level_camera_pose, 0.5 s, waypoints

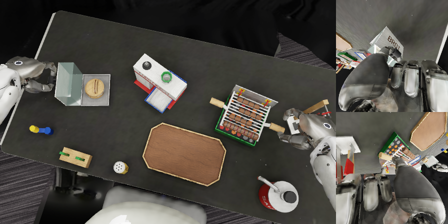R 363 834 180, -31 94 15, -43 0 -90, 41, tips -45 -76 201, -41 -125 201, -17 -80 100, 3 -81 93, 21 -87 83. L -394 863 347, 17 99 1, -1 -1 100, 24, tips -34 86 197, -33 120 198, -12 80 100, 7 81 93, 26 87 83. Camera 972, 0 96 26, 100 0 0
R591709295469594515457500410041t500500500i500500500m500500500r500500500l500500500 L401716337517599501499499600024t500500500i500500500m500500500r500500500l500500500

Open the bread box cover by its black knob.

R591709295469594515457500410044i500501500 L398719336517599501499499600046
